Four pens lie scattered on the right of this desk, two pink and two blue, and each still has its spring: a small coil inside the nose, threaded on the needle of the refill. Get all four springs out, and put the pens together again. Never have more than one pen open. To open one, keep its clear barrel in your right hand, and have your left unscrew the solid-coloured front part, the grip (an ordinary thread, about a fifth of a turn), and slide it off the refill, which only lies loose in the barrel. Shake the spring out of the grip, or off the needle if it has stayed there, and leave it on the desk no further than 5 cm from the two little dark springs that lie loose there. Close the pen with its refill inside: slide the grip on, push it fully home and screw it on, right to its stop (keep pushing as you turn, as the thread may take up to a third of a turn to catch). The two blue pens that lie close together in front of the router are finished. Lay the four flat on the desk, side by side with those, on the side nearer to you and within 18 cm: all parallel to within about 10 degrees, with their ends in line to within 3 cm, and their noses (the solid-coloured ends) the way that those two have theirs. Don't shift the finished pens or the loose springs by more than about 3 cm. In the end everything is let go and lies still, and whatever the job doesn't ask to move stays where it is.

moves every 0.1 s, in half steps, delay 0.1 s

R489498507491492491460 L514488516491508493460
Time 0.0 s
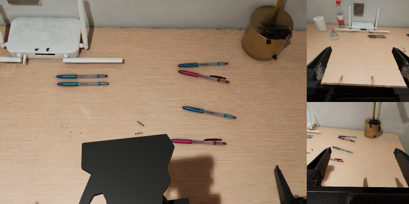C563 R578664298483511598599499517112 L423661275498508600600496502111

R478496515482482480460 L526478532479518487460
R469494522477478475460 L528474548470520482460
R467496524475476475476 L531484558464522479460
R472498527477478475489 L526492566462520479464
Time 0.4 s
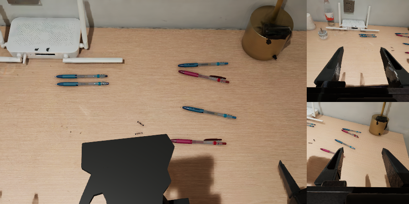C563 R573664302475527593595487529058 L430654282515519597598485488051

R466500528477474477500 L519498573460516479480
R462506529476472479500 L519506577463516477494
R464508532478472479500 L521512577463518475500
R460512531478470479500 L513520572467514476500
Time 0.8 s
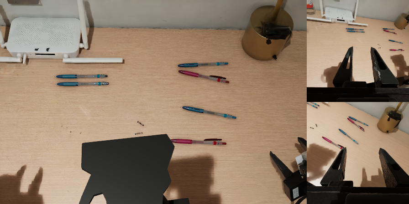C563 R566665307464545582585479549056 L434652295531534589592468480032

R465516534478474479500 L503524569471510478500
R458520533478468481500 L501526559474508483500
R458524533480468481500 L497526554476506485500
R458530533480468483500 L498524544480506485500
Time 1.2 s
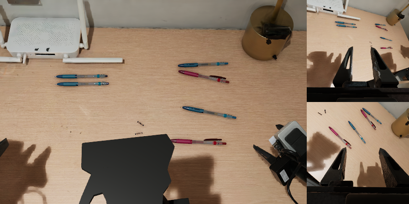C563 R561668313459560569573476564056 L436653304541541581587455479031

R454534530480468483500 L499524540482504486500
R454540530480468485500 L498522534485502488500
R452542528480466485500 L498520530487504490500
R452548526479466487500 L497518524489502493500
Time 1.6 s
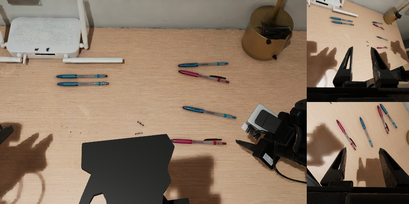C563 R551677320453574548552479583056 L436656312549544575581445480031

R453550524481466490500 L497518520491502493500
R458550517483470492500 L500516516491502493500
R462546513485474494500 L498514516491502493500
R467540508489476495500 L498512514493502495500
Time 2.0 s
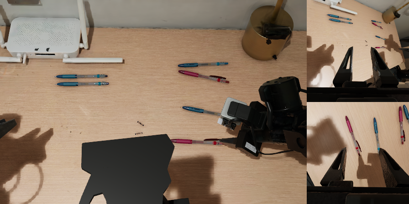C563 R544686323451582529533487593056 L436658315552545572578441481031

R471536508490480497500 L497512512495500495500
R475532505490482497500 L499512510495500495500
R477530503492484497500 L498512512495500495500
R480524501494486499500 L498510512495502495500
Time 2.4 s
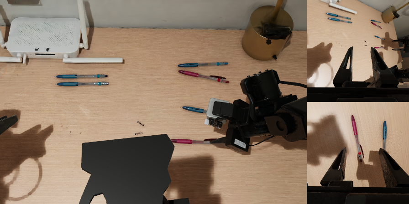C563 R540693325451585518522492597056 L436660318554546571577438482031

R482522500494486499500 L498510512495502495500
R482524502494486499500 L497510508495500495500
R480524499494486499500 L498508504
R482524498494488499500 L498506504
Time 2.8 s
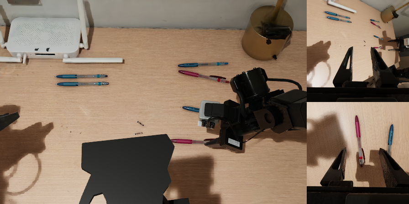C563 R537698325451586511514496599056 L436661319556547569575436483031

R484518498496490501500 L500504502
R488514498496492501500 L500504502
R488512498498492500500 L500504502498502498500
R488510500498492500500 L498504502
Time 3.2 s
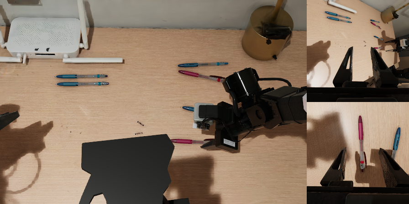C563 R535701325451587506510499600056 L436661320556546569574435483031

R488512498498492500500 L498504502
R490510499498492502500 L498504500
R492504499500494502500 L500504498
R494500499
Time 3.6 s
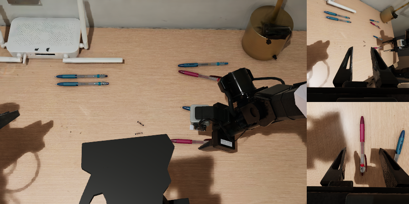C563 R534704325451587503506500600056 L436661320557546568574435483031

R496498499
R496498499
R496498499
R496496499
R496498499
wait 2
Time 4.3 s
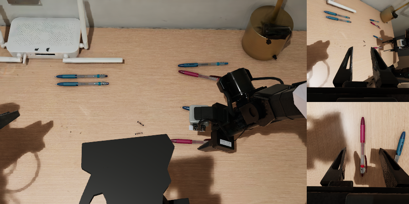C563 R534704325451587502505500600056 L436661320557546568574435483031

hold
R500510500500500500468
R502520502500500500468
R504526499498500500480
R507528495
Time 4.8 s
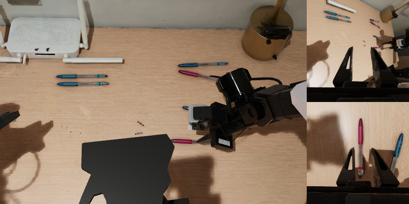C563 R533706325450587503505499600025 L436661320557546568574435483031

R506526497
R506522499
R506524499
R506524499
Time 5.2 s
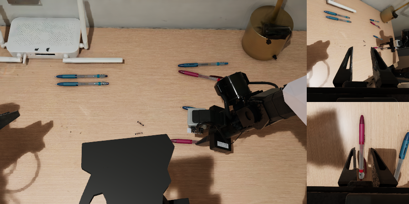C563 R533709326450587503504499600025 L436661320557546568574435483031

R508524497
R506522497
R506520497
R506520497
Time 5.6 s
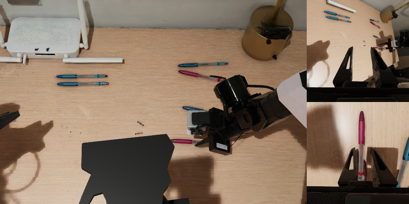C563 R533713326450587503504499600025 L436661320557546568574435483031

R506518497
R506514497498500500476
R506508497498500500476
R506504499498502498488
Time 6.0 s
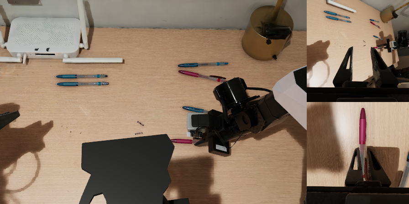C563 R533715326450586502504499600009 L436661320557546568574435483031

R506504497498502498493
R504504497498502498493
R504504499498502498493
R504504497
R504502499
R504502499
R502502498
R502502498
R502502498
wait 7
R500474502506496503493 L527504511502504496500
R499448506512494503493 L554510523505508493500
R488434531521490509493 L575518526503512492500
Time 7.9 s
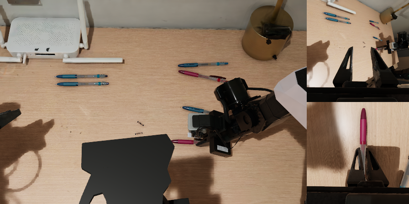C563 R535713324451587502503500600008 L439661323558543570573434481031

R475434555529488514493 L584522525501512494500
R471438567529488514493 L588522525501512494500
R478454546521492511493 L567518514501512494500
R475460553523492513493 L565520512499512496500
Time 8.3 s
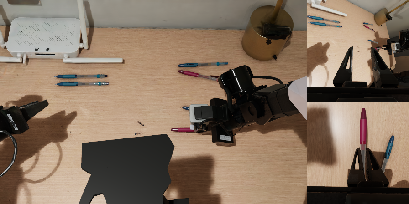C563 R533704332448585511498486599008 L452664328562539568569432476031

R470464563525488513493 L570518521501510494500
R468462577529486514493 L581518526503510494500
R475470557521490511493 L562518516499508496500
R475466555521492513493 L563520514499510496500
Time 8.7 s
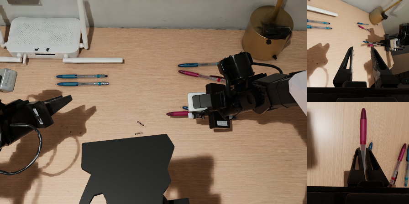C563 R530701342444581517492474596008 L463667332566537566566430473031

R470460563527488513493 L570516523503510494500
R469454573530486514493 L579516528503510494500
R475462553521490511493 L559520515498508498500
R478452546523490511493 L561520516501508496500
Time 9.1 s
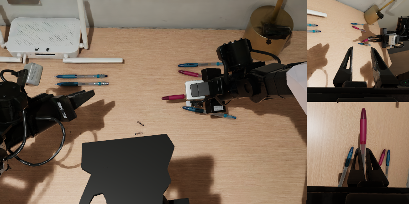C563 R527696352439576524488462592008 L474669337570533564563429468031

R476438545530486514493 L568516523503508494500
R478436544529486514493 L568516523503510494500
R484432534534484514493 L570522521501510494500
R485430524540482517493 L573520525503510492500
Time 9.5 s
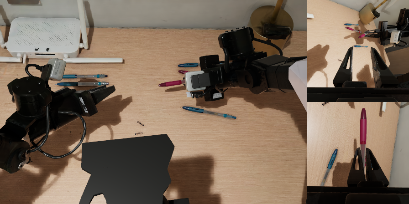C563 R524689358433568529482447583008 L484670341574528562559428463031

R488436515542480517493 L573520525505512493500
R491448507540480517493 L568522521503512492500
R494454503540480517493 L558520517503512490500
R496454501540480515493 L553518515505514491500
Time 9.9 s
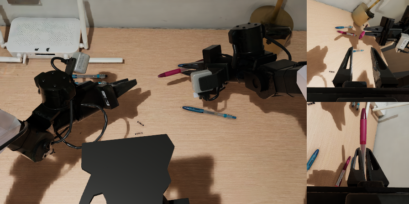C563 R523681360423553536479426565008 L496671346579521558552427456031

R496464501525488509493 L544516516505512493500
R496476501511494505493 L541514513505512493500
R494480501507496505493 L535510510505512493500
R494480501507496505493 L531510510505510493500
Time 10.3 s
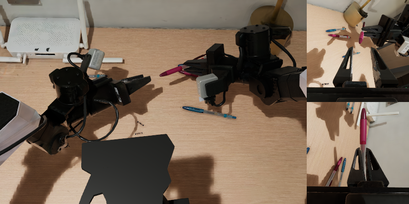C563 R523679360421548537479421557008 L502672349584514552544427449031

R494482501507496505493 L527508509505510491500
R494480501505496505493 L525508507505510491500
R496486501 L525510509501506496500
R496490501 L525508509
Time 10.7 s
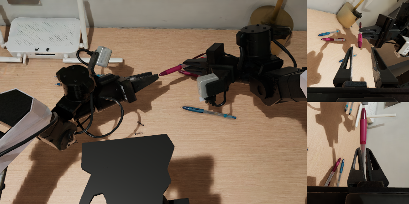C563 R523677360420546537480420556008 L506673351587508548538427444031

R498494502 L523504507
R498496502 L522502505
L520504504
L520504504
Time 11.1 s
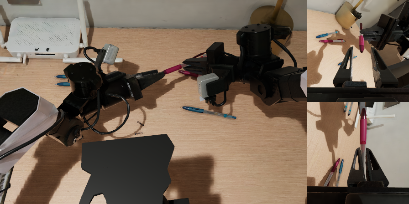C563 R523677360419546537480419555008 L510674353587508548538427444031

L519502506
L516502504
L510502499
L506502499
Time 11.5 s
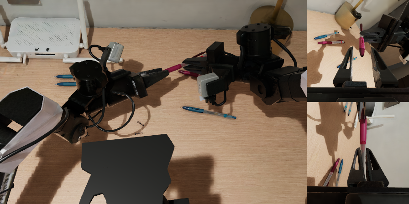C563 R523677360419546537480419555008 L512674354588508548538426444031

L504500499
L504498499
L504498499
L504498499
hold
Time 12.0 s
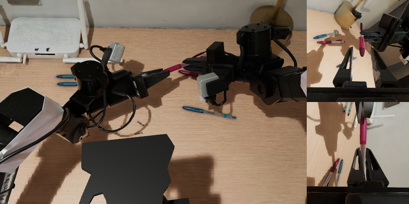C563 R523677360419546537480419555008 L512674354588508547537426444031

hold
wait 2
L507502505500500500492
L515504508500500500492
L519506508500500500490
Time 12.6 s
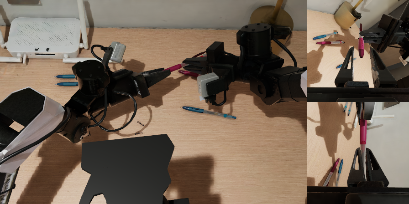C563 R523677360419546537480419555008 L513673355588508548537426444024

L519508508500502500494
L514506504500502500479
L506506501500500500481
L502504498500500500491
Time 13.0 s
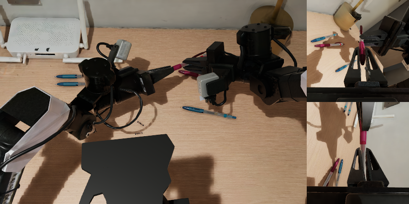C563 R523677360419546537480419555008 L516674356588508548537426444010

L502504498500502500491
L502504498498502500491
L502504498473498487491
L502504498449496473491
L500504498424494460491
L502502498408492450491
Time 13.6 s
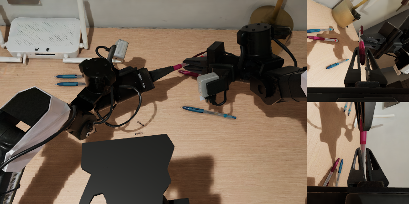C563 R523677360419546537480419555008 L516674356587508548522406474010

L502502498404492448491
L502500498404492450491
L502500496406492450491
L500498498406492448491
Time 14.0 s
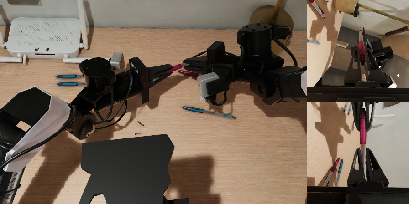C563 R523677360419546537480419555008 L516675356587509548484412545010

L499496496445496469491
L495496495487500492491
L487494492
L481496490
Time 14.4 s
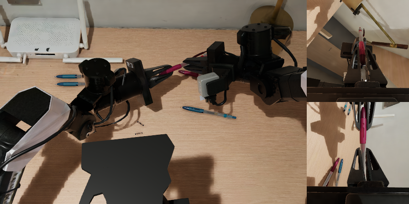C563 R522677360419546537480419555008 L515675355587508548472428564010

L473494487
R504500502 L470494484
R504500502 L468494484
L466492486
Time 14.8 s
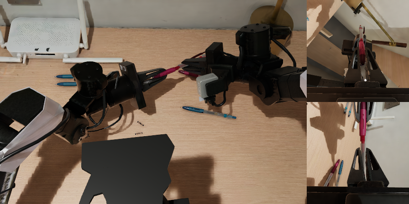C563 R522677359419546536479419555008 L511675353587508548472429564010

L464492483
L466492484
L471494488
L475494491
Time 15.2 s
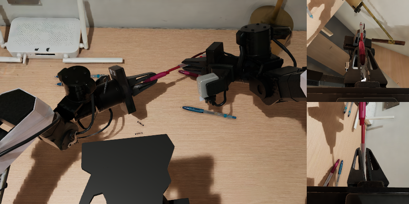C563 R522677360419545536480419555008 L506674350588509547472429565010

L479494493
L481494494
L481494494
L480494496
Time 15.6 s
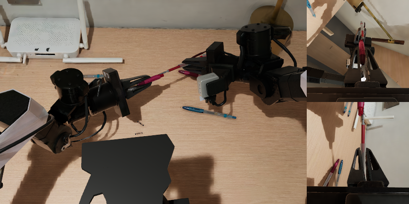C563 R522677360419545537480419555008 L503675348588509547473429565010

L482490498
L488490500
L492492501
L494492501
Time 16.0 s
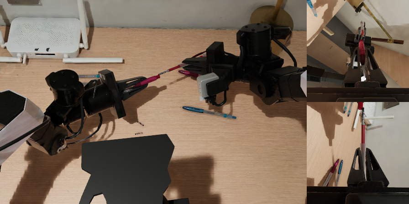C563 R522677360419545537480419555008 L501674347588509547472429565010

L494494501
L496494501
L496494501
L496496501
L498496500
hold
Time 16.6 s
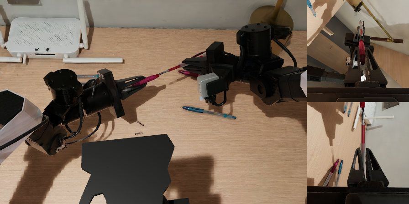C563 R522677360419545537480419555008 L500673347588509547472429564010

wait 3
R499524496 L498502498515502508491
R499550494502500498493 L495502495528504516491
R491572477501500494493 L493500495530504516491
R479576461499498492493 L492498497527502513491
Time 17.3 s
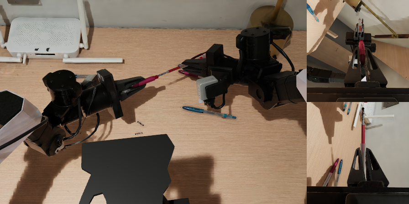C563 R523683360420545539480418553008 L500674347588509547480417552010

R475554461499496494493 L494498497519502510491
R473546458501498494493 L494498497523502511491
R471546456503498492493 L492498497530502516491
R468546452503496490493 L490500497532502518491
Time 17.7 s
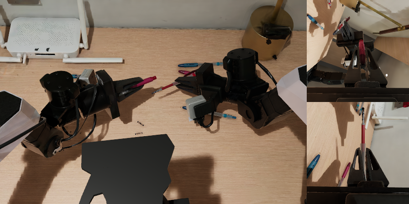C563 R518692353422548540475417550008 L499673346588508547490407536010

R471544456502498488493 L490498497532504518491
R478534465503498488493 L494498497545504524491
R480528469505496489493 L496498499559506530491
R485524478506498485493 L498500500564506534491
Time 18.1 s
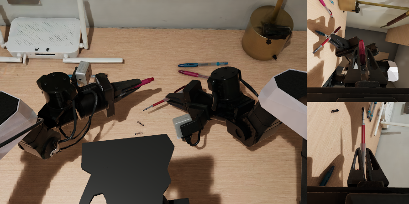C563 R514698347426553542469418548008 L498673345588508547508400502010

R486522480506498485493 L500500502564506534491
R492512485503498492493 L500500500534502518491
R494512487505498491493 L500500500534502518491
R495514489508498485493 L500500500549504526491
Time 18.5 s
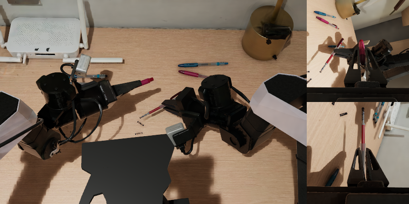C563 R513701345431557545462419545008 L497673345588508547526409467010

R492512487505496489493 L500500500536504519491
R491512489506498483493 L502500500538504521491
R495514491511500473493 L502502500553506529491
R489508489508496481493 L502502500536504521491
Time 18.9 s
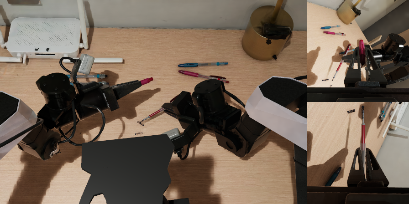C563 R512705343440564548451423540008 L497673345588508547540432438010

R489502495510496481493 L500502500538504521491
R496506499515498474493 L500502500555506529491
R492502497510498483493 L502500500536504519491
R490500497503498494493 L502500500509500505491
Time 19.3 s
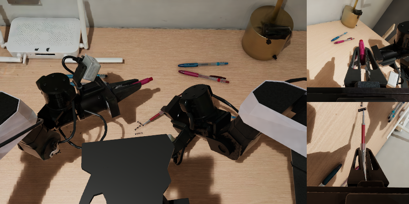C563 R512706343448568552440428534008 L497673345588508547546460421010

R496498499
R496498499
R496498499
R496498499
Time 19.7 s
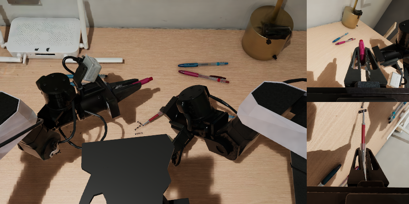C563 R512705343449568553439428534008 L497673345588508547546460421010

hold
hold
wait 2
R500496500494500515493
R500492500486500529493
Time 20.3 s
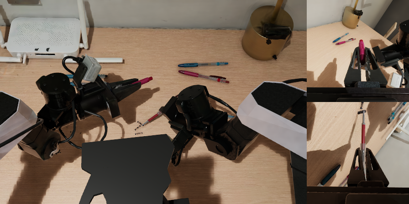C563 R510704343446566551441426533008 L497673346588508547546460421010

R509492505482502534493
R515492508480502532493
R520486515480502532493
R524482521480504532493
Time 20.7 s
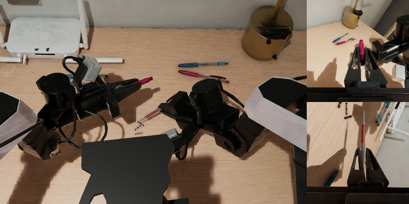C563 R510701343430557543460419543008 L497673346588508547546460421010

R533470538484504528493
R540464547487502523493
R538464549492504517493
R534456549495504511493
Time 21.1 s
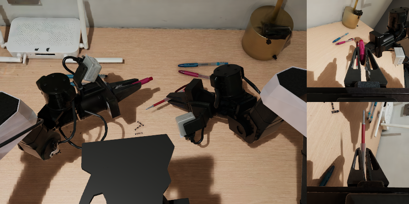C563 R516695350422549538474418551008 L497673346588508547546460421010

R532452546495502509493
R530450546497504508493
R524452537499504506493
R517458524
